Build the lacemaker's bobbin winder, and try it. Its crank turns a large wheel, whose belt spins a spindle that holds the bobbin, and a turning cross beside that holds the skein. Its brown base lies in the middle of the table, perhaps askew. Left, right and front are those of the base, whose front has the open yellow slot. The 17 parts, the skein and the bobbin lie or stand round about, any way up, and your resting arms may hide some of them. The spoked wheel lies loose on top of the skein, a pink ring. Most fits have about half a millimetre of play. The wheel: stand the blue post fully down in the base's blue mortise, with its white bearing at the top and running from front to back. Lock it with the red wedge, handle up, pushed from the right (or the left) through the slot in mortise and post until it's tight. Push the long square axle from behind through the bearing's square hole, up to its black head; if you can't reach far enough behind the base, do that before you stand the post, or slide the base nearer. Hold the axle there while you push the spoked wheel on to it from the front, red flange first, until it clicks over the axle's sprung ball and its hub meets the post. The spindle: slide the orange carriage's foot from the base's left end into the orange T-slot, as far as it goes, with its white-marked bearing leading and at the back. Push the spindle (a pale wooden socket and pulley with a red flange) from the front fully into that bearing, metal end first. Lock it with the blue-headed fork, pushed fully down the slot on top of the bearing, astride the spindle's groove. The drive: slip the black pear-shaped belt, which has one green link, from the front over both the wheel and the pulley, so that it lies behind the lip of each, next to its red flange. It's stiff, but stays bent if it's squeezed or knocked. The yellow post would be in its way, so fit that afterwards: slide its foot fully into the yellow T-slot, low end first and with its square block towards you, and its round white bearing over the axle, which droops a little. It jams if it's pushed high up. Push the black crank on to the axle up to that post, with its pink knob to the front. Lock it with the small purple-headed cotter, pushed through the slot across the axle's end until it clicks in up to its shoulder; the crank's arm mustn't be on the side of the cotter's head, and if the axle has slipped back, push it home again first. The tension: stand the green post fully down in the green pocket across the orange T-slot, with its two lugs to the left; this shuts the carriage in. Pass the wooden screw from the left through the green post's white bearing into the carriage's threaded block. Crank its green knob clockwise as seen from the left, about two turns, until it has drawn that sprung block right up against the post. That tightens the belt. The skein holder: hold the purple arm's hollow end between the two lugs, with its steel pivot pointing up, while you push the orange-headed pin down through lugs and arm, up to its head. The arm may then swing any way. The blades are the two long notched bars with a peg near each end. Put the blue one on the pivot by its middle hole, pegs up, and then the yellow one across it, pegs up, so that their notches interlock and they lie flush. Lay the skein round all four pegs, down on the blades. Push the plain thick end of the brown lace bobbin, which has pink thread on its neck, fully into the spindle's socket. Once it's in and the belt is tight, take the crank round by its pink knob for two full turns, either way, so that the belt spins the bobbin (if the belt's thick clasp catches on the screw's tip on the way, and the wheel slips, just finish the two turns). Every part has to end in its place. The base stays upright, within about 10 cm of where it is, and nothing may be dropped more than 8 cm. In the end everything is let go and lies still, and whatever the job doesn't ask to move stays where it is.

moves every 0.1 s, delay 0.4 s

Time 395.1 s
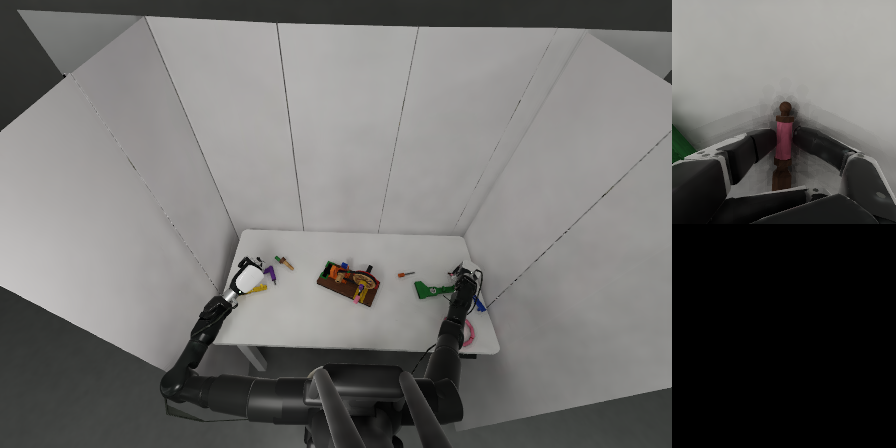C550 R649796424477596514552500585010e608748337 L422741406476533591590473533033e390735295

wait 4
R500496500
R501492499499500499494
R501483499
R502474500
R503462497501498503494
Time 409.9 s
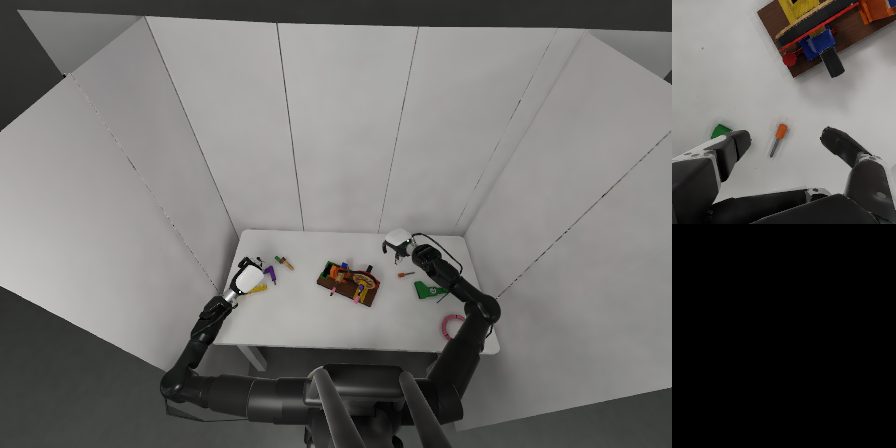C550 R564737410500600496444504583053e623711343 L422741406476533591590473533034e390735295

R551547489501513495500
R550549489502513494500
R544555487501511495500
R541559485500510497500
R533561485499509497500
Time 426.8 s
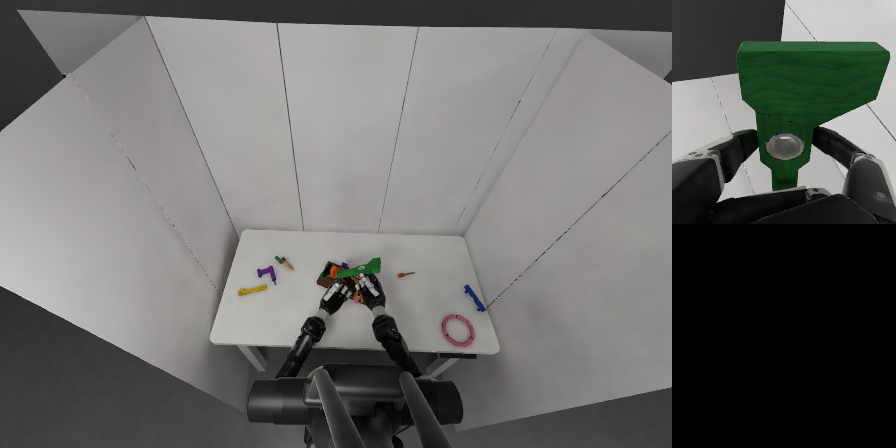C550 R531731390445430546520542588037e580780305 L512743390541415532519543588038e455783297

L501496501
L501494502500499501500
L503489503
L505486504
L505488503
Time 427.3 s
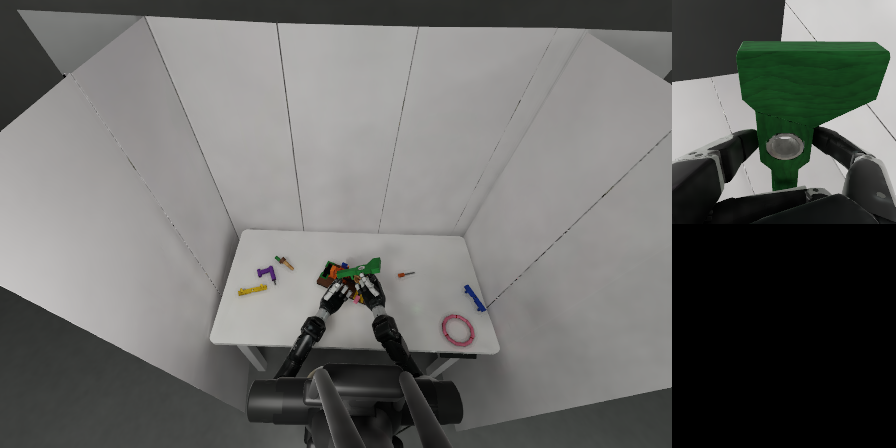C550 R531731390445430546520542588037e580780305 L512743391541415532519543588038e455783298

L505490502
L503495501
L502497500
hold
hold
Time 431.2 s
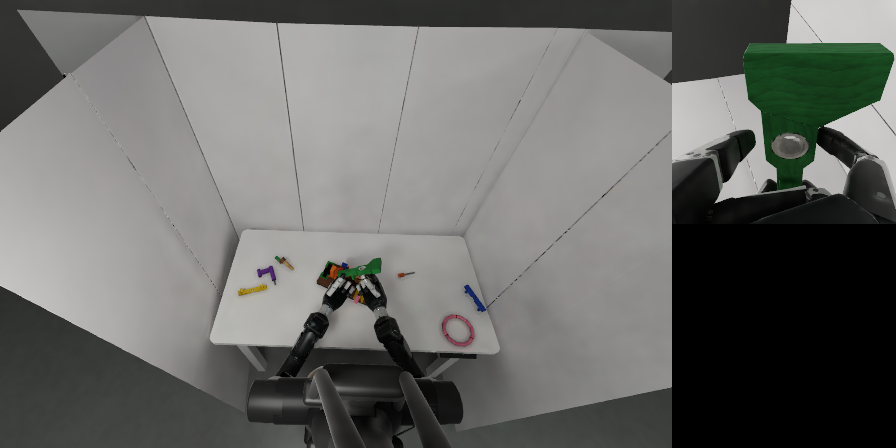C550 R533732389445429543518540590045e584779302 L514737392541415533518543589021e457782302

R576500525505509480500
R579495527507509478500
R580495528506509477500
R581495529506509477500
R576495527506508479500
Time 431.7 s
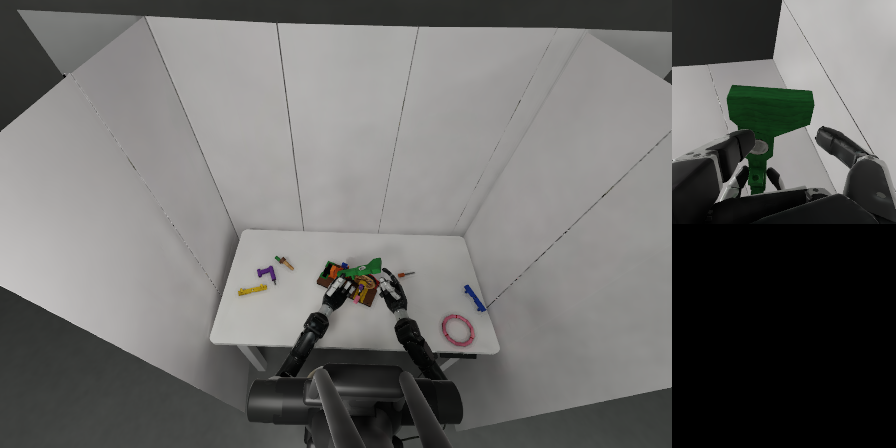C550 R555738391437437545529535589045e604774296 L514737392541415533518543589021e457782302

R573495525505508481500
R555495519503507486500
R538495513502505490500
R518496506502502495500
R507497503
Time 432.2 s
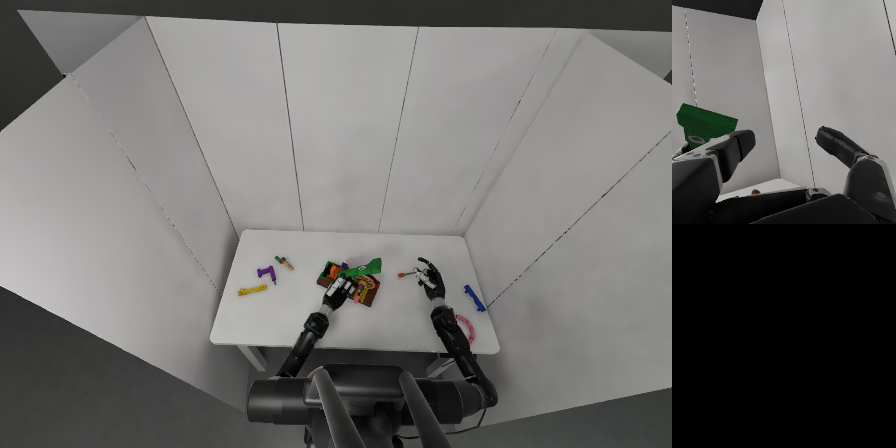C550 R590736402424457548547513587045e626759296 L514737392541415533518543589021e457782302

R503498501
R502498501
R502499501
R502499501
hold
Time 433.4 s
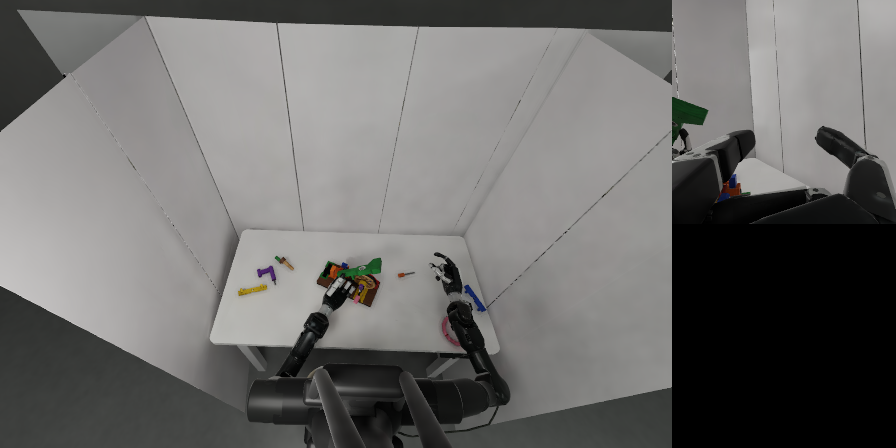C550 R604735406422465551553505585045e632752296 L515737392542415532518543589021e455781303

L455480542512504534490e417432553
L457480540513507537490
L459481538513508537490
L464482534514509535490
L468483531513510533490e469422532
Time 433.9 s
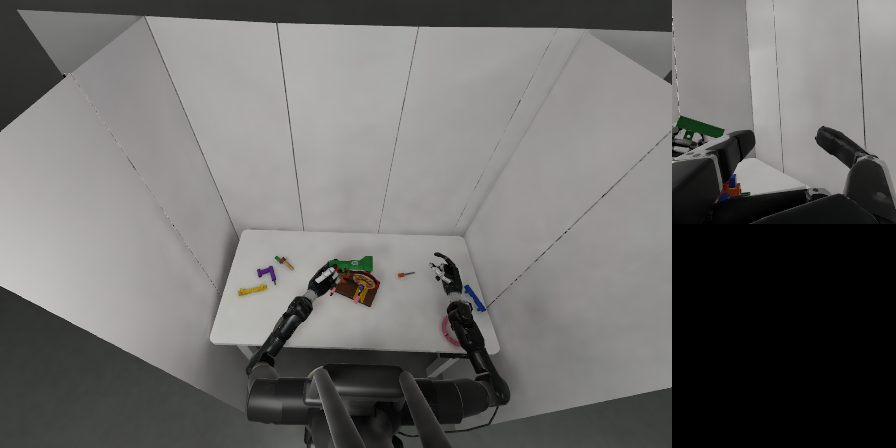C550 R604735406422465551553505585045e632752296 L505737404571432521510539592021e436769318

L475487527513511532490e480425530
L478489524515512533490
L487492520516512531490
L495496516515513529490
L504505511515514528490e513460521
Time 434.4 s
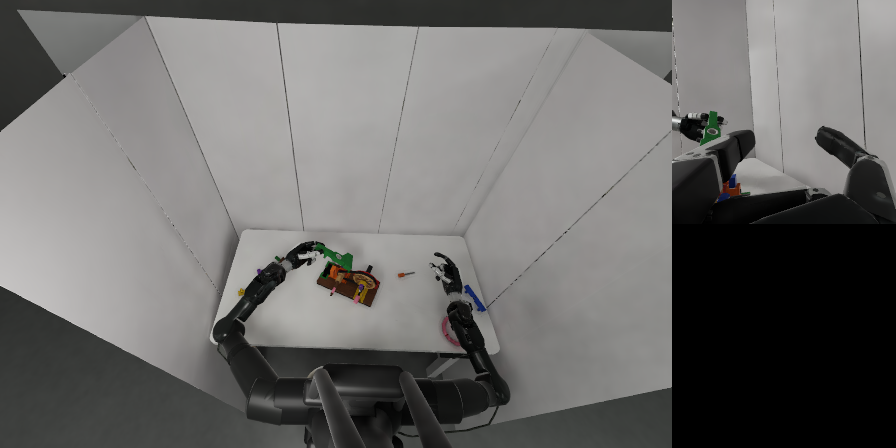C550 R604735406422465551553505585045e632752296 L492734418598481493511522597021e415738336

L509511508515514528490e515467519
L516521503515514527490
L524526499514513524490
L523529496510510517490
L520530494506507511490
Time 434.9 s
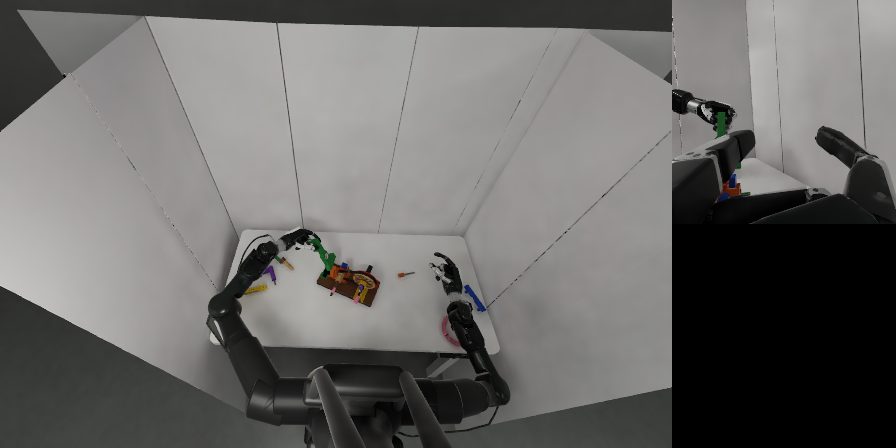C550 R604735406422465551553505585045e632752296 L487738425588538473527505596021e416716347

L511523497503504505490
L505515499
L501508500
L498505501
L499502501
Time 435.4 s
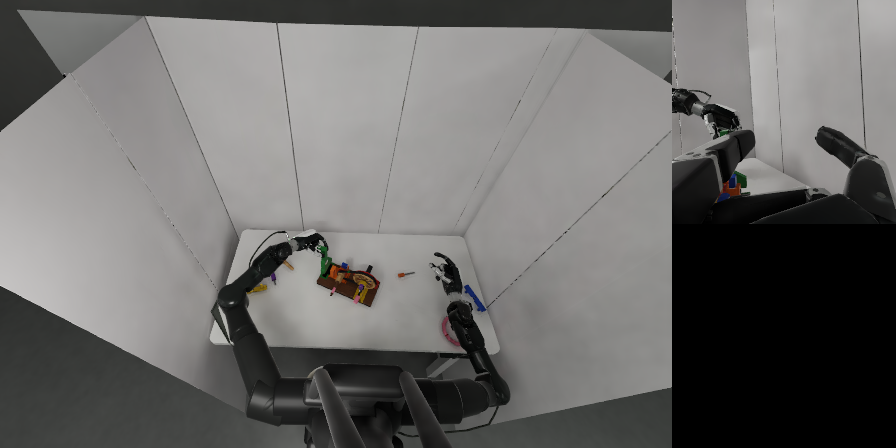C550 R604735406422465551553505585045e632752296 L495751424566569471543498590021e422712352

L499502501
hold
hold
hold
hold
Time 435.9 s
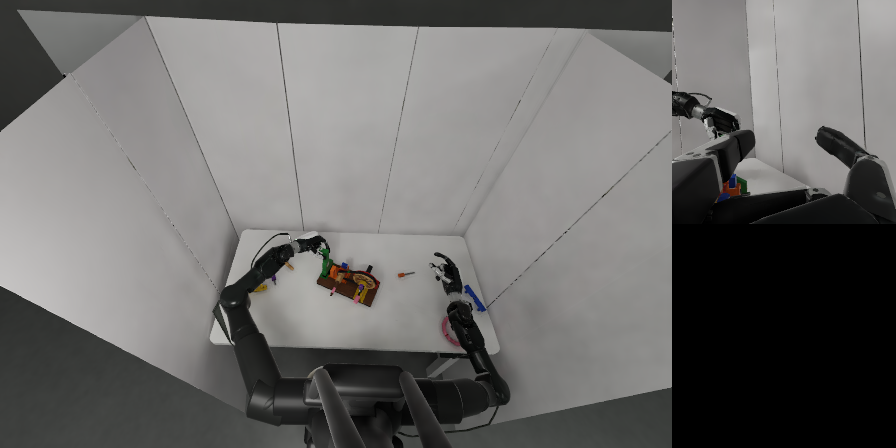C550 R604735406422465551553505585045e632752296 L496754424565570470544498590021e423714352

hold
L501502499
L502504498
L501506499
L500507500
L499506500499499501490
L499507500
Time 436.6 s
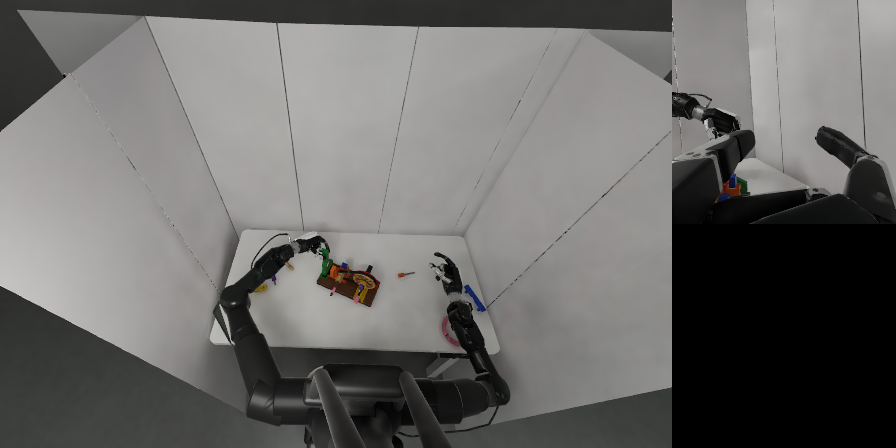C550 R604735406422465551553505585045e632752296 L495754424565570471543498590021e423714352

L499506499
L499507498
L498506499
L498505499
L498505499
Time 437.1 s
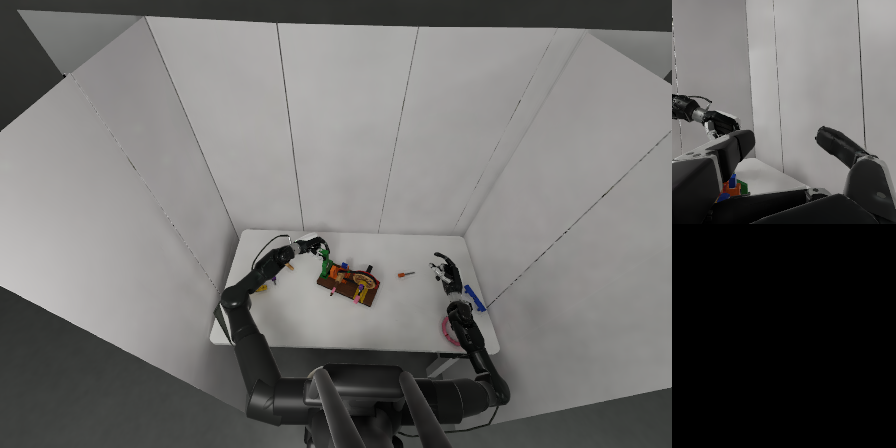C550 R604735406422465551553505585045e632752296 L495756424565570471543498590021e424715352

L499505499
L499505498
L499505498
L499505499
L498504499
L499504498
L499504499
L499504499
L499503499
L499503499
L499503499
L499503499
L499503499
L499503499
L499503499
L499503499
L499502499
L500502500
L499501500
L500497501
L500496501
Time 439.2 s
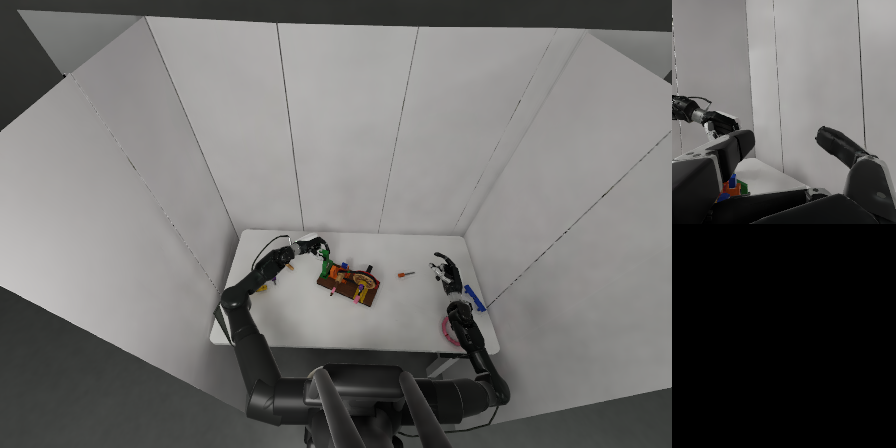C550 R604735406422465551553505585046e632752296 L496757424566570471543497590021e424716352

L501496501
L500497500
L500499499
L501502498
L502504498
L502504499
L501506499
L500507500
L500507500
L500507500
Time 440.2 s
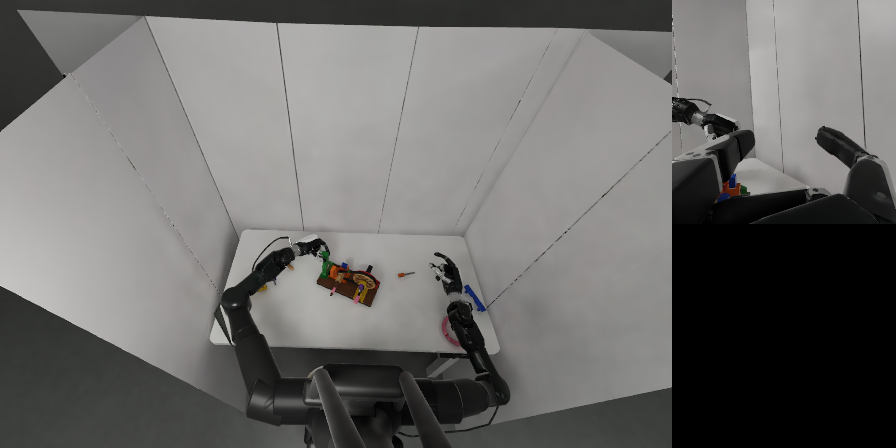C550 R604735406422465551553505585046e632752296 L495759423565570471542498591021e424717352

L500506499
L500505499
L500503500
L500502500
hold
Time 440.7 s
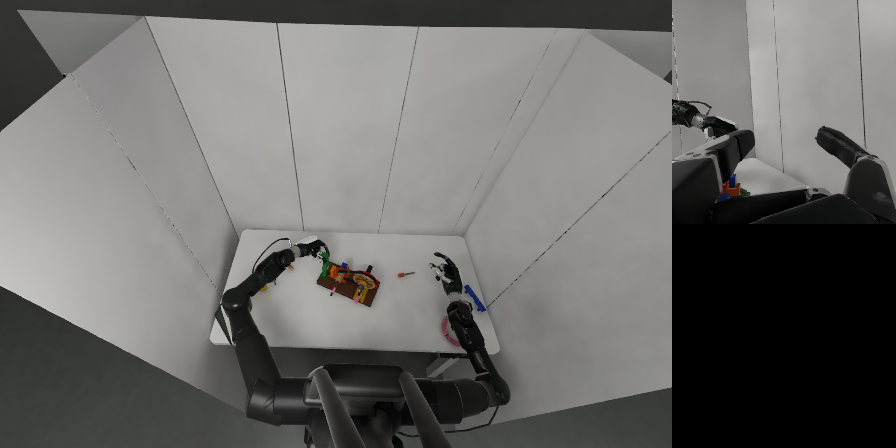C550 R604735406422465551553505585046e632752296 L495761423565570471543498590021e424718351

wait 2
L500500500500500501519
L500499500500500500519
L500499500500500500514
L501496501501500499505
L502495502
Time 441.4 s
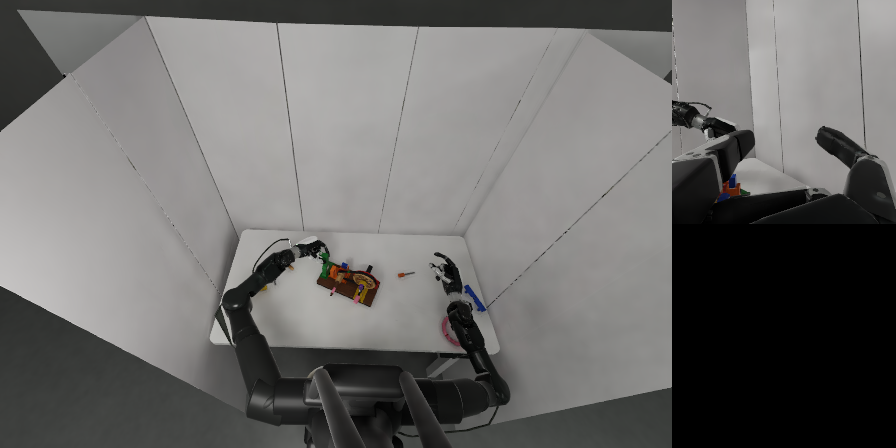C550 R604735406422465551553505585046e632752296 L495762423565570471543498590021e424719351

L501496502
L501496502
L501497501
L501498501
L500498501
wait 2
L498498503
L496497505
L488497510
L484497513500500501500
L475500517503500506500
L469503517505501510500
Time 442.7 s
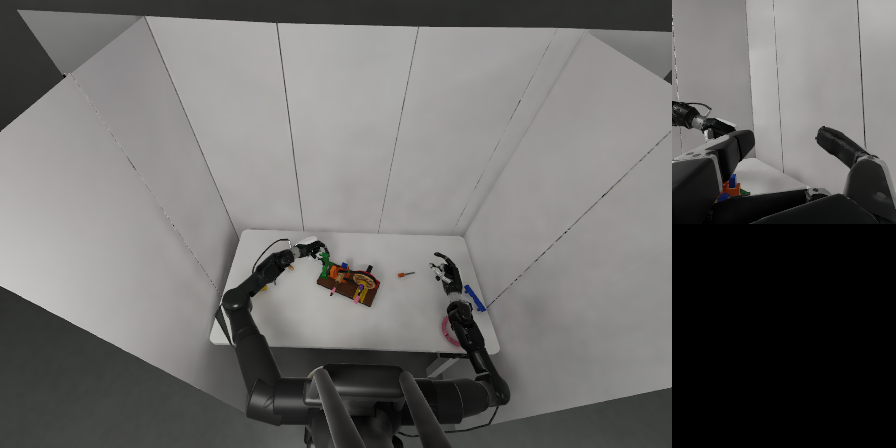C550 R604735406422465551553505585046e632752296 L494762424565570471542498591029e424719352

L460508516508502517500
L453513515512502524500
L450514513514502528500
L448514511515502529500
L447515510515503530500
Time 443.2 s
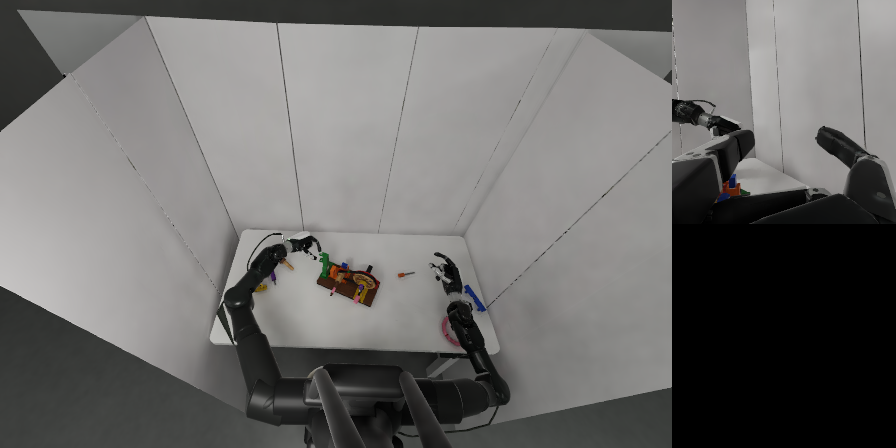C550 R604735406422465551553505585046e632752296 L483763431557578474544497590029e425717353

L448516509514503530500
L448518509514502530500e491505493
L448520508514503530500e492510493
L456525505512502524500
L460530502509501522500
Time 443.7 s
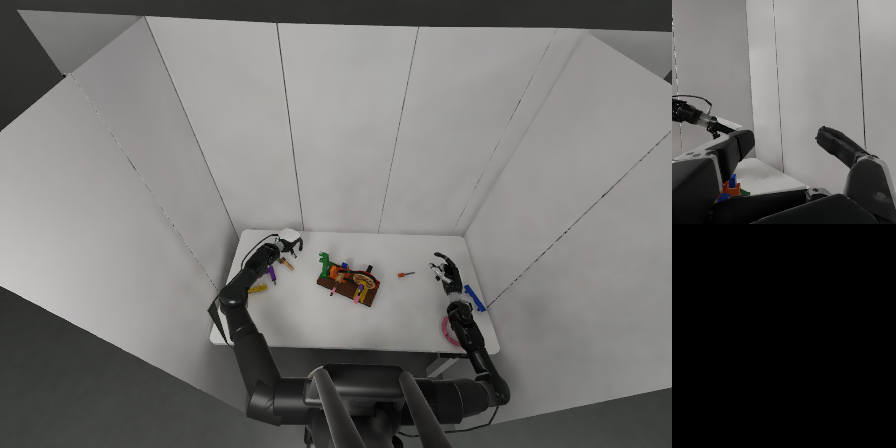C550 R604735406422465551553505585046e632752296 L459772438511599497551497586030e422713352

L473531500505500514500
L485531499502500507500
L496525499500501503500
L500519498
L501510499
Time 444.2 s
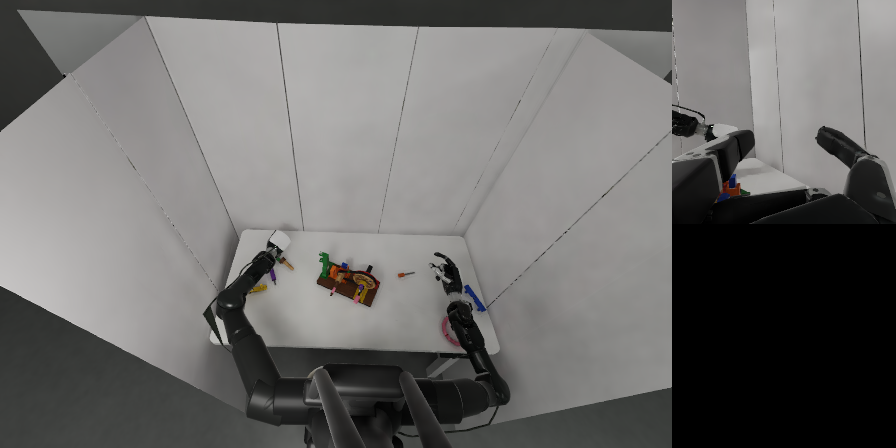C550 R604735406422465551553505585046e632752296 L437780444468592523556499583030e420716350

L501505499
L500503499
L500502499
L500502499
L500503499
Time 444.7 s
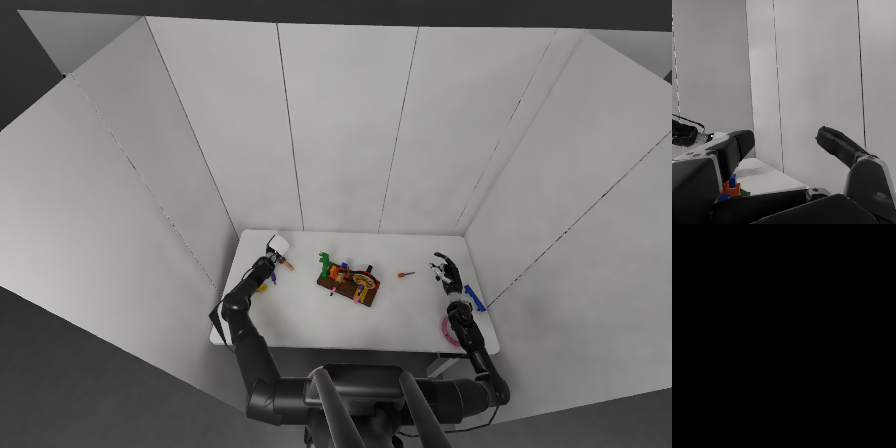C550 R604735406422465551553505585046e632752296 L434787444464590524556500583030e423722350

L501502499
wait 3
L499503499
L499506499
L500509499
L499509500
L500509500
L500508500
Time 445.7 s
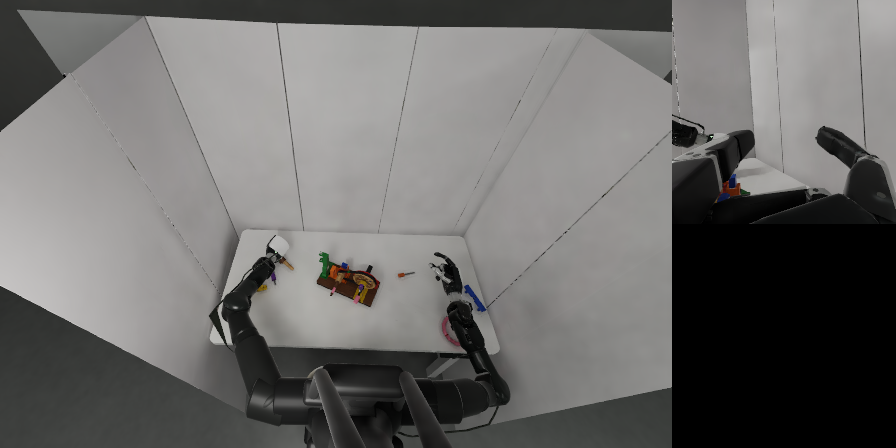C550 R604735406422465551553505585046e632752296 L434788444464590524556501583030e423722350

L501507500
L500507499
L501504499
L501502499
L501501500
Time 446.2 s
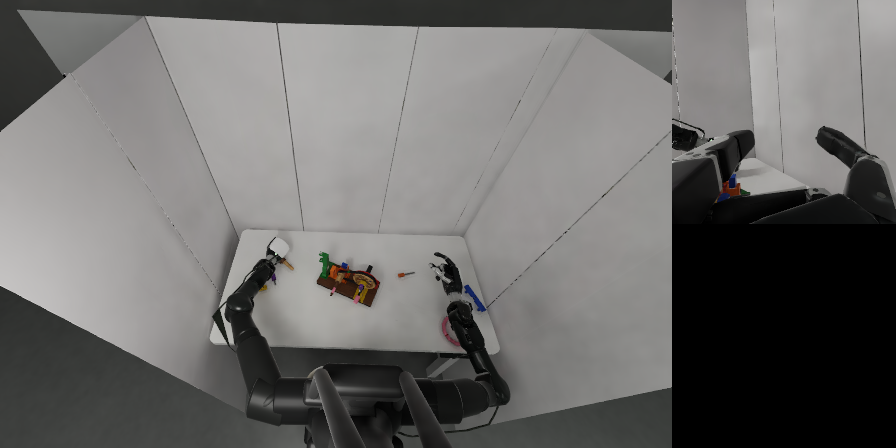C550 R604735406422465551553505585046e632752296 L433792444464590524556501583030e425725350

hold
L500501501500500500492
L499501501500500500492
L498502501500500500488
L499502501500500500490
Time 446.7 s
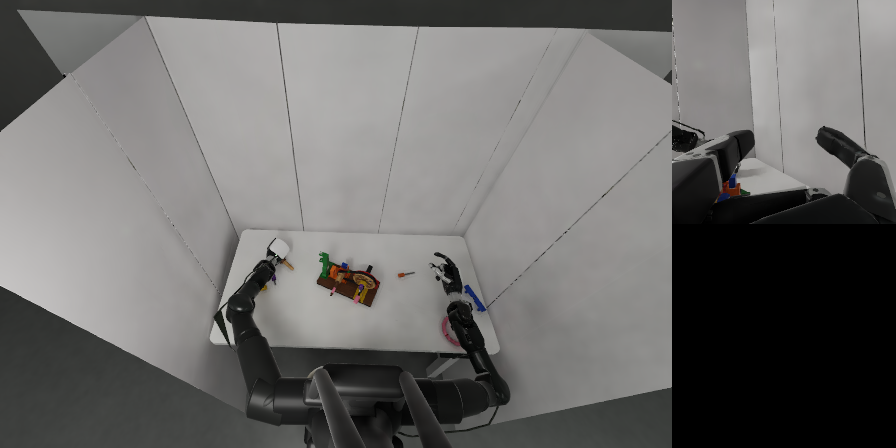C550 R604735406422465551553505585046e632752296 L434793444464590524556501583030e425726350

L499502500500500500482
L500501500500500500485
L501500500500500500489
L501500500500500500489
L500500500500500500489
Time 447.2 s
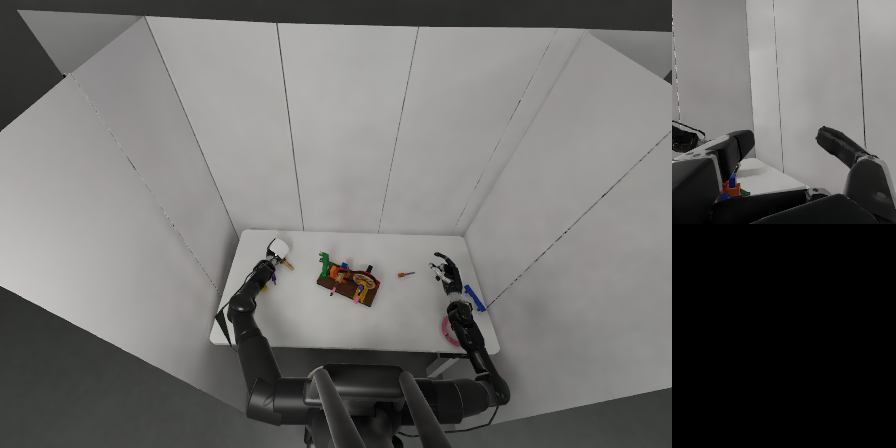C550 R604735406422465551553505585046e632752296 L433794444464590524556501583016e426727350

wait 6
L500492500
L500484501
L500472501
L497459503
L495452505
L496450505503499499490
L497460504
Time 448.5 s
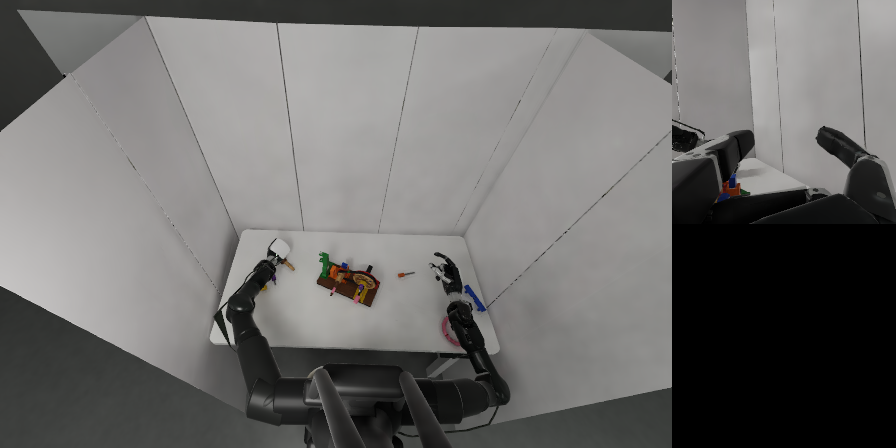C550 R604735406422465551553505585046e632752296 L434792443464590523557502582014e425725350

L498468503
L498482502
L498489502
L498494502
L499495502
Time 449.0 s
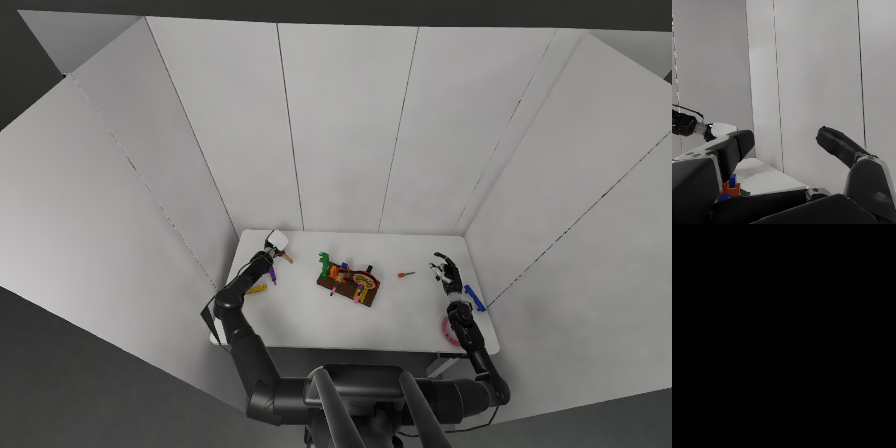C550 R604735406422465551553505585046e632752296 L434776444464590524557502582014e419714349

L499495502
L499495502
L499495501
L499497501
hold
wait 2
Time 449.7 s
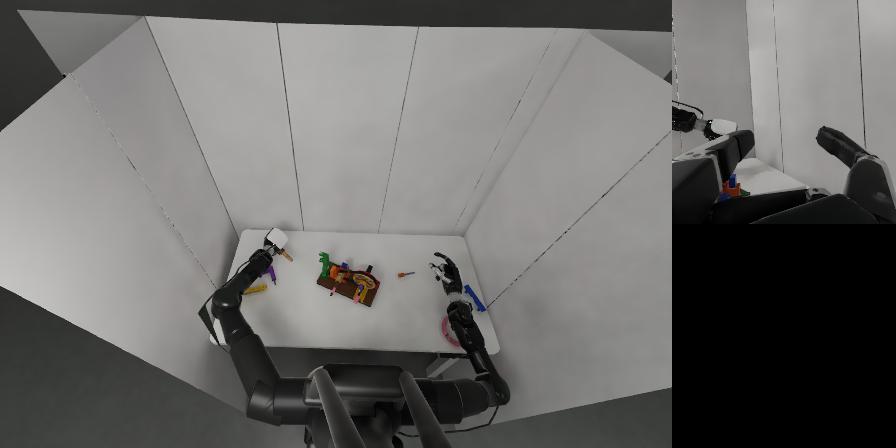C550 R604735406422465551553505585046e632752296 L434773444464590524557501582014e418712349

L505501499501500497490
L509502498503501494490
L518501497509501486490
L525502494513501480490
L530505491515501475490
L534508489515502473490
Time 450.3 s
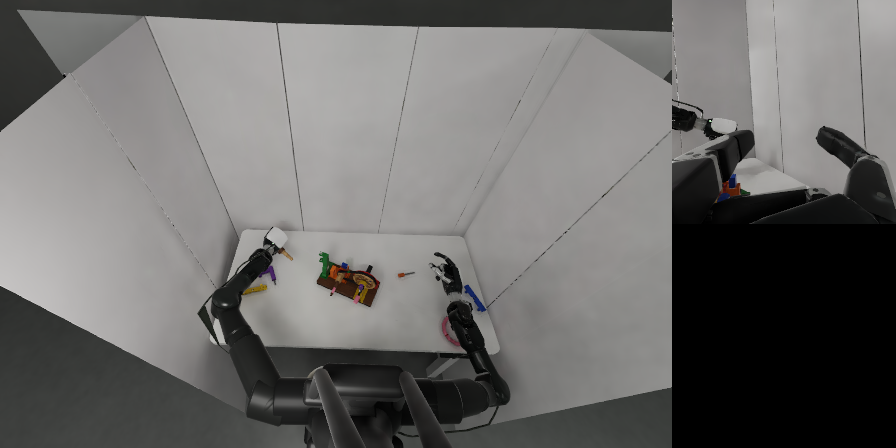C550 R604735406422465551553505585046e632752296 L435772445466591526557498582014e417713348

L534511488515502473490
L534513489515501472490
L535517488512502476490e515551488
L534520488509502481490e519547490
L526521489505501488490
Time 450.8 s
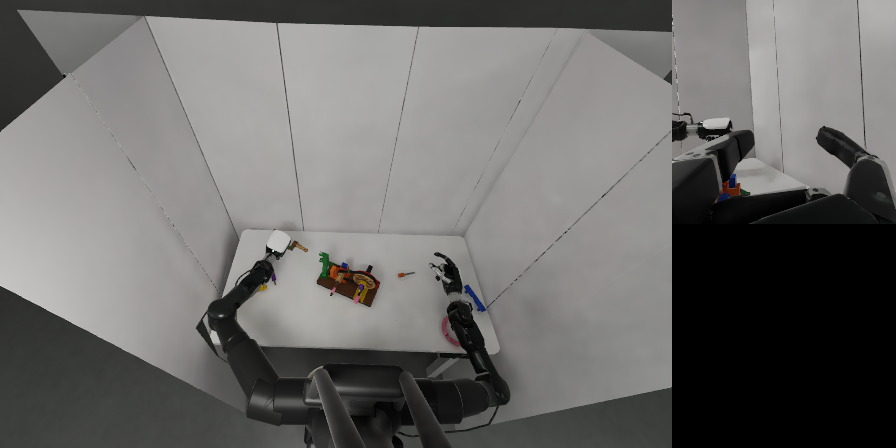C550 R604735406422465551553505585046e632752296 L449767444504587550549455574014e414723343

L522521490502501494490
L515515493
L509511495
L504506497
L502504498
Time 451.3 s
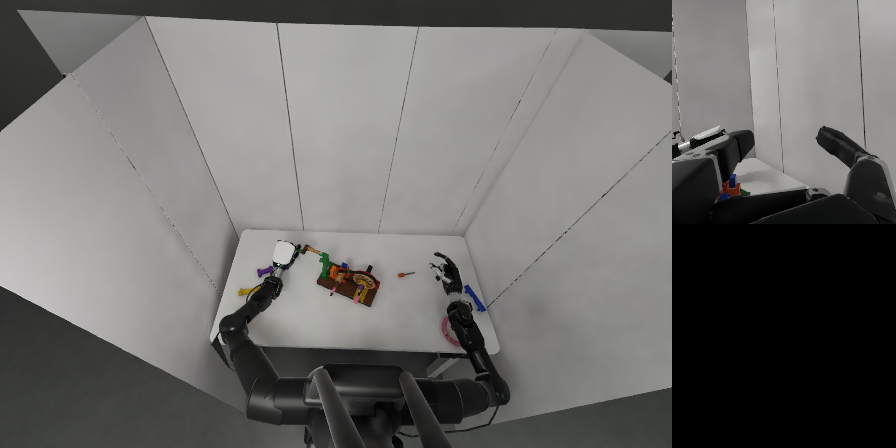C550 R604735406422465551553505585047e632752296 L463770440531570564532429563014e419741338

L502503499
L502502499
L502502499
L501502499
L501502499
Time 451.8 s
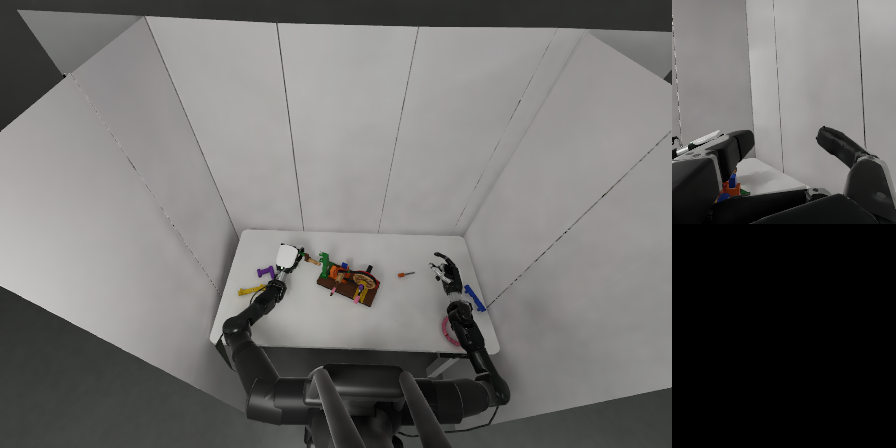C550 R604735406422465551553505585047e632752296 L466773438533570564531429563014e421744338

hold
hold
hold
hold
hold
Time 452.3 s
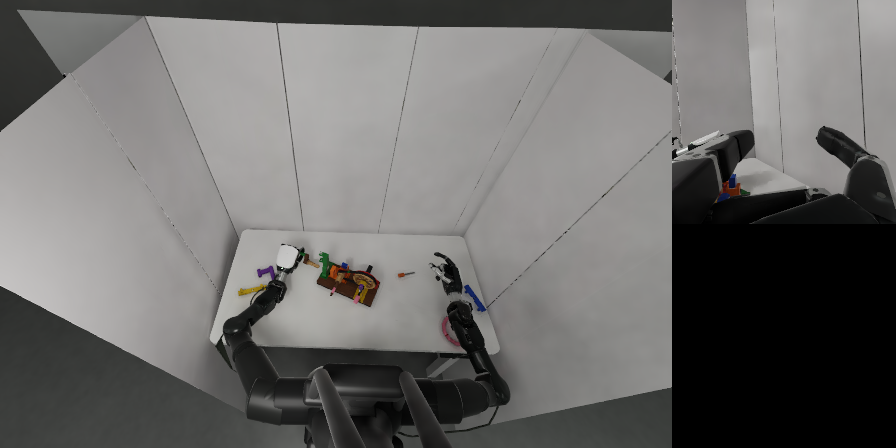C550 R604735406422465551553505585047e632752296 L466773438533570564531428563014e421744338

hold
hold
hold
L501500499499499501490
L502500497
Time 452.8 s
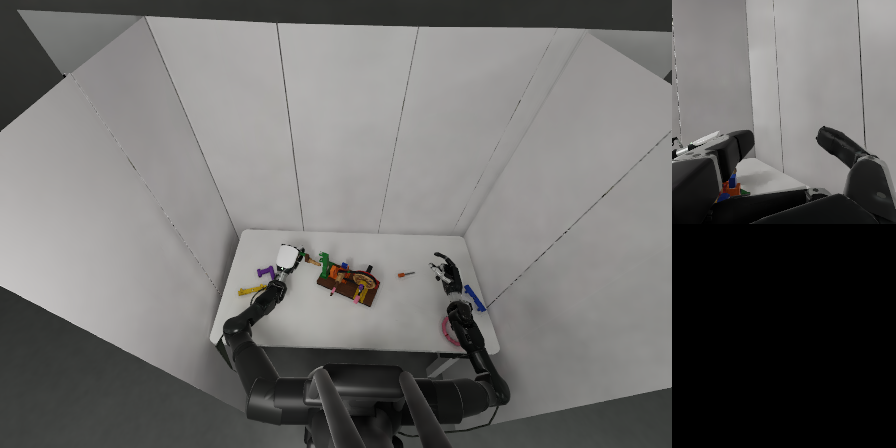C550 R604735406422465551553505585047e632752296 L466773438533570564531428563015e421744338

L505499495500499501490
L506499495500497502490
L504500496
L505500496
L505501497
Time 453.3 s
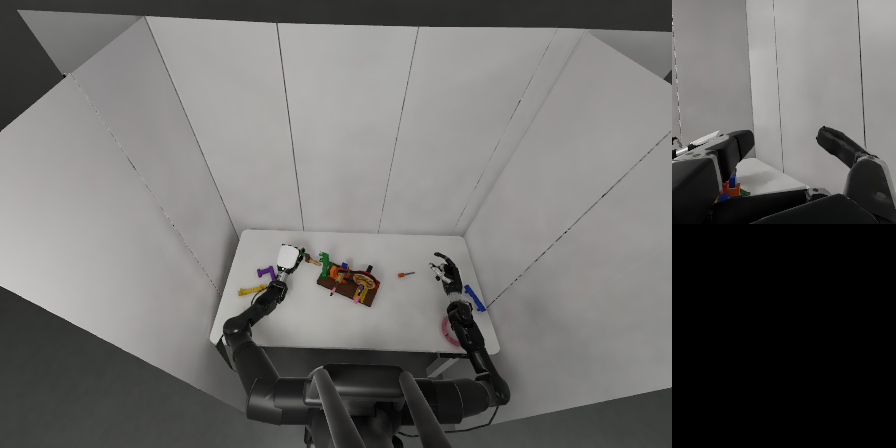C550 R604735406422465551553505585047e632752296 L467773438532570564531428563015e421744337

L506501497e502509495
L504501498e502510494
L503502497
L504502497
L504501498
